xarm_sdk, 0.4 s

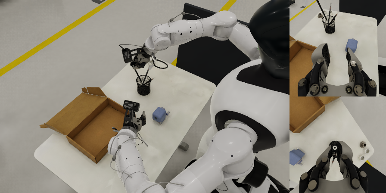R 591 -77 263, 47 24 -85, 70 -68 20, 10. L 432 121 207, 28 -92 -26, -96 -29 1, 40. Camera 47 666 1126, 35 -54 -77, -84 -54 0
right.set_servo_cartesian([591.2, -76.8, 263.5, 167.0, -29.2, 52.3])
right.set_gripper_position(67)
left.set_servo_cartesian([432.0, 121.4, 207.4, 178.9, -74.7, -72.2])
left.set_gripper_position(272)

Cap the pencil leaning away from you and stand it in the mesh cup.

right.set_servo_cartesian([583.1, -91.0, 214.3, 167.1, -29.1, 53.1])
right.set_gripper_position(0)
left.set_servo_cartesian([431.9, 121.4, 207.6, 178.8, -74.7, -72.2])
